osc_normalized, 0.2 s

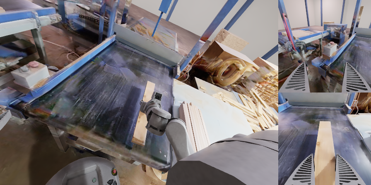R 394 -400 77, 62 -44 -65, -56 -83 2, 68. L 350 253 194, 93 -2 -38, -2 -100 0, 119. Base. Head -29 51. Camera 68 -4 613, 54 -48 -69, -35 -87 33

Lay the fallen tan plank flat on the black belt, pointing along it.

[0.112, 0.115, -0.016, -0.018, -0.003, -0.009, 0.53, 0.000, 0.000, 0.000, 0.000, 0.000, 0.000, -0.98, 0.000, 0.000, 0.000, 0.000, 0.000]
